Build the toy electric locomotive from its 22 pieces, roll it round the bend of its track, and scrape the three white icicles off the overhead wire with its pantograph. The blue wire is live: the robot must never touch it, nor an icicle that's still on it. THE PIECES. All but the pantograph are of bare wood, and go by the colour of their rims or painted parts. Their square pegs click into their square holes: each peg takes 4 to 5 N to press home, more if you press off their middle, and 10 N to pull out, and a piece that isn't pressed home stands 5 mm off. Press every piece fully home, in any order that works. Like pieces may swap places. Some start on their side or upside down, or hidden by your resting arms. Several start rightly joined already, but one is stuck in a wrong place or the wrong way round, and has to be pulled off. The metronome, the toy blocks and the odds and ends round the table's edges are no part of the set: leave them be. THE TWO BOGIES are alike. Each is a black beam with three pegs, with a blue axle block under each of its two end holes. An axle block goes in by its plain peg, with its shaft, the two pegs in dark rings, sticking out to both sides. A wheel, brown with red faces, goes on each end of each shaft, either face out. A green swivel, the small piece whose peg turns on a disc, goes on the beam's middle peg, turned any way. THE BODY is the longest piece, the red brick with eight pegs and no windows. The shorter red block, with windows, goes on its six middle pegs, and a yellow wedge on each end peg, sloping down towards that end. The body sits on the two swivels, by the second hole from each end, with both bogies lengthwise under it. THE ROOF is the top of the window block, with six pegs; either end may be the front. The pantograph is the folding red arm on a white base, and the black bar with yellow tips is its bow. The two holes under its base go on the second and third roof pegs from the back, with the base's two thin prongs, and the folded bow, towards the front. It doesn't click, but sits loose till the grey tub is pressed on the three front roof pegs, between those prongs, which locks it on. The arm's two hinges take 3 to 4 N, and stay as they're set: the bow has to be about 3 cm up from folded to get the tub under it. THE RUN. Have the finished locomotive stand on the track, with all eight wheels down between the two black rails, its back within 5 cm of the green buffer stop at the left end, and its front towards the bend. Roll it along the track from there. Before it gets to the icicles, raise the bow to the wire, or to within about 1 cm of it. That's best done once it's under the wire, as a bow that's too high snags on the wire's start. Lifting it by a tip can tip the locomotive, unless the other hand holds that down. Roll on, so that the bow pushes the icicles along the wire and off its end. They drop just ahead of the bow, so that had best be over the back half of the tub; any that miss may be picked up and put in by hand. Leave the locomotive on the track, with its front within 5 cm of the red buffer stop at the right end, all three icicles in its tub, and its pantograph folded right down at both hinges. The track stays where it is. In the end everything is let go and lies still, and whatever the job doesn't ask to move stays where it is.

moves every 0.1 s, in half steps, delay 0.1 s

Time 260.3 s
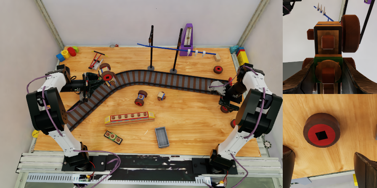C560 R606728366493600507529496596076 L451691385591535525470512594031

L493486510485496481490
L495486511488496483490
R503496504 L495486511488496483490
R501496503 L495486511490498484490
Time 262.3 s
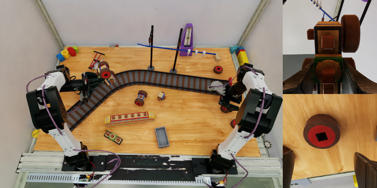C560 R606729366493600507529496596076 L450690386592531524469520593031

R503496504 L499494502
R503498504 L499494502
R501498503 L499494502
R497502501501488494500 L499494502
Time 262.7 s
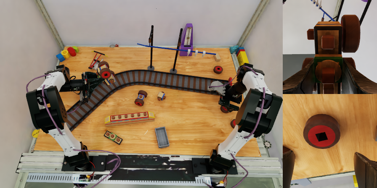C560 R606729366493600507529496596076 L450690386592531524469521593031

R496506498500478487500 L499496502
R495510496498468481500
R492516489496462476500
R496514485496460471500
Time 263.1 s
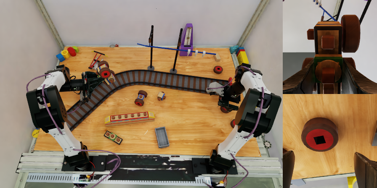C560 R605730366494600506520495598076 L450690386593529524469522593031

R501510485497460470500
R508510488500470473500
R512510495503482479500
R513512495503490486500
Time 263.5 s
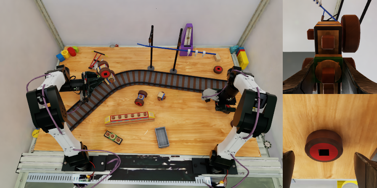C560 R603734364502600504502496600076 L450689386593529524469522593031

R513506495502496487500
R512506495501498489500
R511512492500498491500
R508518488499498493500
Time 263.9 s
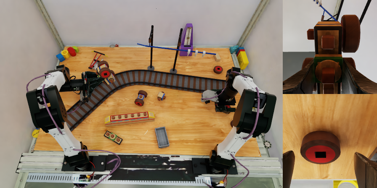C560 R604736365504600506500494600076 L450690386593529524469522593031

R506522487497498492500
R506518487497498492500
R506514487496500494500
R506510487496500494500
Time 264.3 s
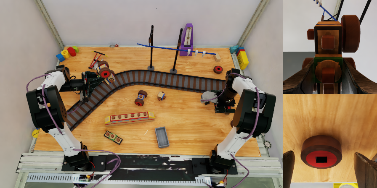C560 R603737365504600506499494600076 L450690386593529524469522593031

R507510486495500493500
R505510485495500493500
R506510483495500493500
R506510483494500495500
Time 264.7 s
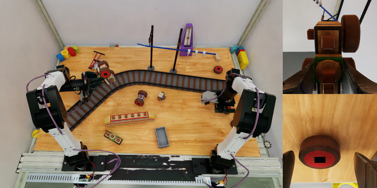C560 R604737365505600507499493600076 L450690386593529524469522593031

R506510483494500495500
R506508483494500495500
R506508483494500495500
R506508483494500495500
R506508483494500495500
R506508483494500495500
R505508485494500495500
R504506488495500496500
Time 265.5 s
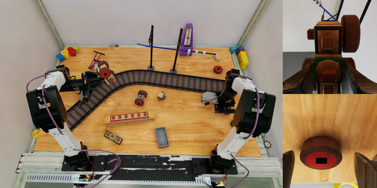C560 R604738364506600506499494600076 L450690386593529524469522593031

R503502495
hold
hold
R501502498499500497463
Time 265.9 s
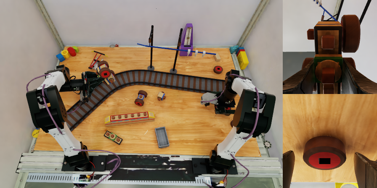C560 R604738364507600505499495600076 L450690386593529524469522593031

R500502500501500498463
R500502500500500500473
R497502496498500499489
R497502496498500499489
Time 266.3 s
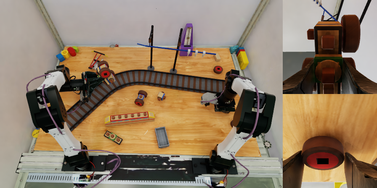C560 R605739364507600506499494600051 L450690386593529524469522593031

R497502496498500499489
R497502496
R497502496
R497502496
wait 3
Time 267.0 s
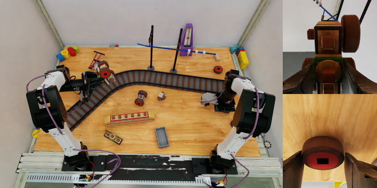C560 R605739364508600506498495600051 L450690386593529524469522593031

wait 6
R499486497
R499470497
R493448496500500500490
R486424497503502499490
R451404505515504492490
R424388518532508485490
R407398521539510484490
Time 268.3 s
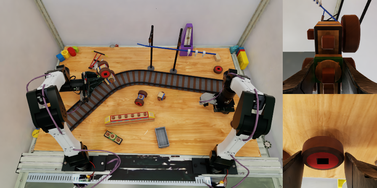C560 R600733362509600504497496600051 L450690386593529524469522593031

R409422513537516487490
R422446504534522490490
R454464507526522493490
R453460515531522495490
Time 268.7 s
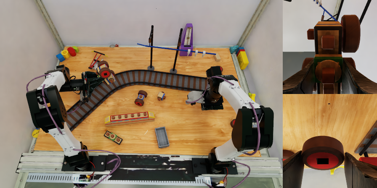C560 R584724362515597517496483598051 L450690386593529524469522593031

R446454523539522497490
R430450526546520498490
R442454527539516502490
R443452530542520505490
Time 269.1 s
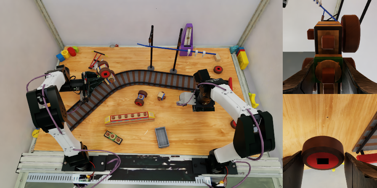C560 R574722362518595526499474596051 L450690386593529524469522593031

R440450531543522508490
R425446530547520508490
R408442528551518514490
R412442530552522517490
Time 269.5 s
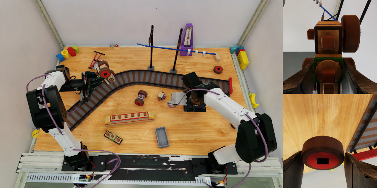C560 R564719362519591537502462592051 L450690386593529524469522593031

R416442530553524519490
R415440532553524524490
R412436535553524528490
R416436535549522531490
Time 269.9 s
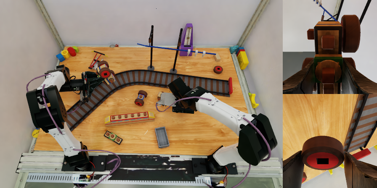C560 R550715363517585551507448585051 L450690386593529524469522593031

R413434537549522535490
R405432538549520537490
R409432540546518538490
R402430541546518543490
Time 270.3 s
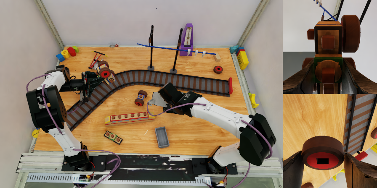C560 R539712363512578562516437576051 L450690386593529524469522593031

R398422544547518545490
R403420544547518545490
R395416542544516551490
R393412541543516557490
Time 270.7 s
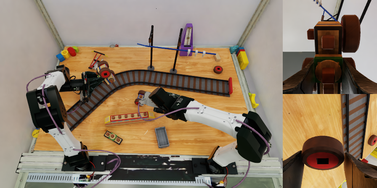C560 R528709363506571570525431568051 L450690386593529524469522593031

R405416540539514553490
R398412539539514557490
R394410539537512561490
R402412536534512557490
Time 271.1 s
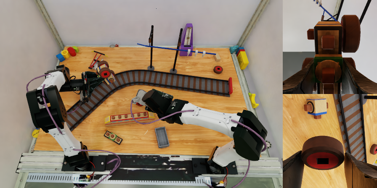C560 R517706364497564577537429560051 L450690386593529524469522593031

R396408536534510561490
R392404534533510565490
R406408532529510559490
R398404530528508565490
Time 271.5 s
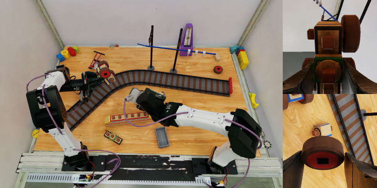C560 R506703365488556582549432554051 L450690386593529524469522593031

R396400531528508570490
R407404530525508562490
R399400528523506567490
R395396528523506571490
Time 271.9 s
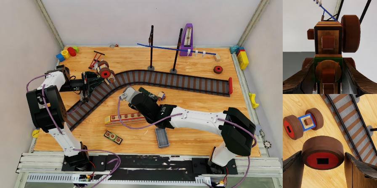C560 R495701366479549584560438551051 L450690386593529524469522593031

R411400527522506564490
R403400526519504570490
R402400523517502571490
R411400523515502565490
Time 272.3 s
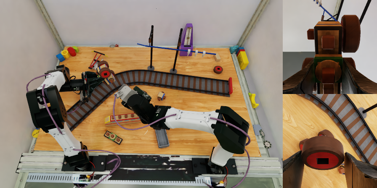C560 R486698367472542586570448549051 L450690386593529524469522593031

R411410523514500563490
R418418522512500557490
R420422523513498555490
R425424521511498550490
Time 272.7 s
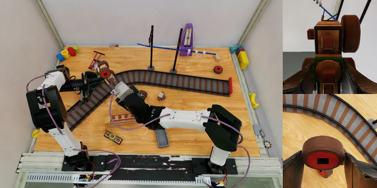C560 R478697369467537587578458547051 L450690386593529524469522593031

R438420517511498546490
R444412519511498541490
R449412522513498537490
R448414524513498533490
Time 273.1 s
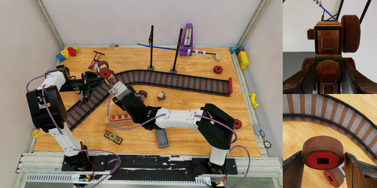C560 R473698370464534587580464547051 L450690386593529524469522593031

R450420524512498530490
R454424526510498529490
R455422527511500528490
R462422524511500528490
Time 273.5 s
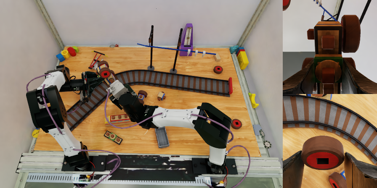C560 R470697371463533587581465548051 L450690386593529524469522593031

R466424519511500528490
R473426518509500527490
R476426517510500525490
R476426517510500525490
R474426516510500525490
R474426516510500525490
R474426516510500525490
R476426517510500525490
R476426517510500525490
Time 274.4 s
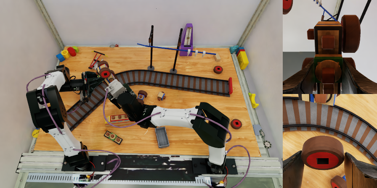C560 R468696372462532587581466548051 L450690386593529524469522593031

R478432514508500524490
R483444512507500521490
R483446512508500520490
R483446512508500520490
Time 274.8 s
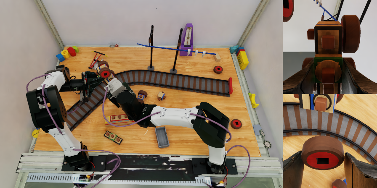C560 R467694372461531587582468548051 L450690386593529524469522593031

R483446512508500520490
R483446512508500520490
R483448512508500520490
R484448510506500519490
R486448511506500519490
R486450511506500519490
R486448511506500519490
R486450511507500517490
R486450511507500517490
R486448511506500519490
R486450511507500517490
R486448511507500517490
R483450516509500518490
R480450522511500519490
R476450526514500518490
R474452530514500518490
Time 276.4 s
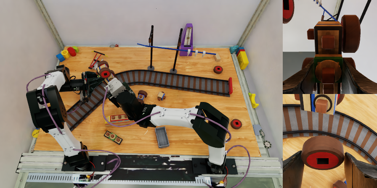C560 R466694372461530587582469548051 L450690386593529524469522593031

R475448532514502516490
R477444533516502517490
R481440531516500517490
R486440524514500516490
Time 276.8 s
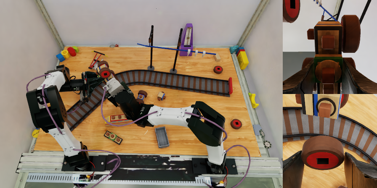C560 R464695374461528587582468547051 L450690386593529524469522593031

R489442522513500515490
R488442519513500515490
R488444516511500514490
R488444516511500514490
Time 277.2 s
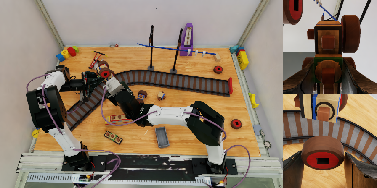C560 R464695375461527588582468547051 L450690386593529524469522593031

R489446517511500514490
R489446517511500514490
R489446517511500514490
R489446517511500514490
R489446517511500514490
R490450515509500513490
R493464510506500510490
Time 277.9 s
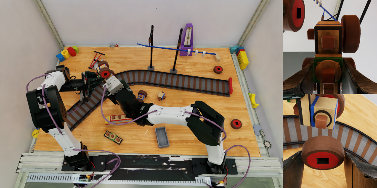C560 R464691376460524589583470546051 L450690386593529524469522593031

R496482503
R498494499
hold
hold
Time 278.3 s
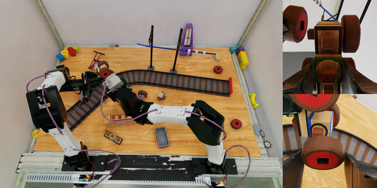C560 R463688377459520589585471545051 L450690386593529524469522593031

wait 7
R495500502
R490498506
R490500506
R488508510
R488518510498500495490
R488522510497500492490
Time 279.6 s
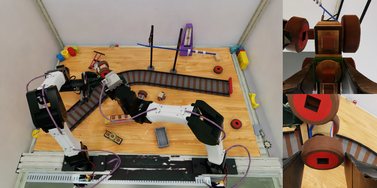C560 R461685378459518589585473545051 L450690386593529524469522593031

R495520506497500492490
R500520504497500492490
R504522502496500494490
R504522502496500494490
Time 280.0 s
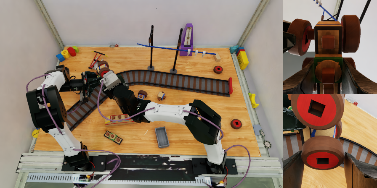C560 R460685379459518589585473545051 L450690386593529524469522593031

R504520502496500494490
R504522502496500494490
R504522502496500494490
R504522502496500494490
R504522502496500494490
R504522502496500494490
R504522502496500494490
R504520502496500494490
R504516502
R504512502
R504508502
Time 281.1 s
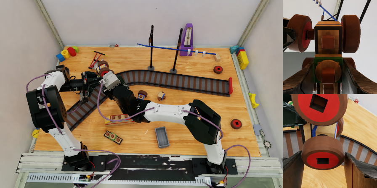C560 R460687379459520589584471545051 L449690386593529524469521593031

R504506502
R502504501
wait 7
R496502498
R492502498500498500490
R487500498
R484498497
R482496496
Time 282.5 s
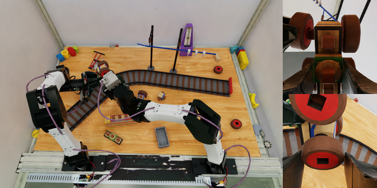C560 R460687380459520589584471545051 L449690386593529524469521593031

R480494495
R485494495
R488494496
R489494499 L504500497
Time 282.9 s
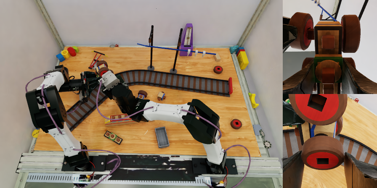C560 R459687380459521589584471545051 L448690387592529525468521592031

R488494501 L504500497
R487496500498506499490 L504500497
R486494502496512498490 L504500497
R487494500496510498490 L504498497
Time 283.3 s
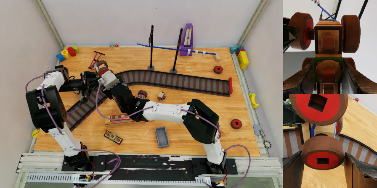C560 R459688380461522589584469545051 L448690387592529526468521592031

R491494500497508501490 L506498496
R494494499 L507498495
R492494498499502506490 L507498495
R494492499499502506490 L507498495
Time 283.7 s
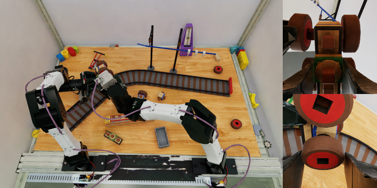C560 R458688380464524590584467543051 L448690387592529526468521592031

R492492498499502506490 L507498495
R492492498499502506490 L507498495
R492494498499502506490 L507498495
R494492499499502506490 L506498496
R492492498499502506490 L506498496
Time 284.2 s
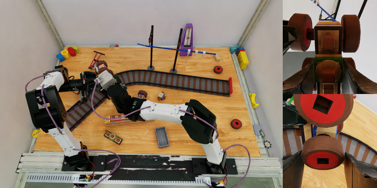C560 R458688380464524590584467543051 L448690387592529526468521592031

R492494498499502506490 L506498496
R491490496502494510490 L506498496
R487488494505488513490 L506498496
R487488494505488513490 L506498496
R489488495505490512490 L506498496
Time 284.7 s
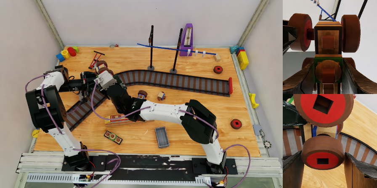C560 R458688380464523590584467543051 L448690387592529526468521592031

R488486496505488503490 L505496498
R486488497507488495490 L502496501
R487488496504490502490 L502496501
R488486496501492512490 L502496501
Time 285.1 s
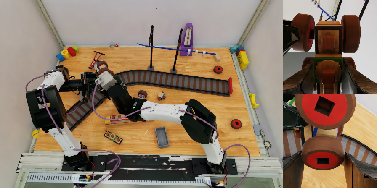C560 R458688380463523590584466543051 L449690386592529525468522592031

R488486496497496523490 L502496501
R490486497495496529490 L502496501
R488486496498494521490 L502496501
R488486496502492510490 L503496499
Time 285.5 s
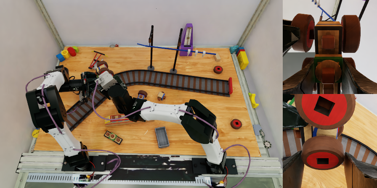C560 R458688380463522590584468543051 L449690386592530525468522592031

R487486498500498504490 L503494499
R486486497496504503490 L503494499
R486486497 L503496499
R487486498 L503496499
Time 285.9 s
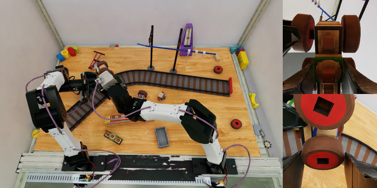C560 R458688380464524590584467542051 L449690386592530525468522592031

R487486498500502509490 L503494499
R487486498500500509490 L503494499
R486486497500500509490 L503494499
R487486498500500509490 L503496499
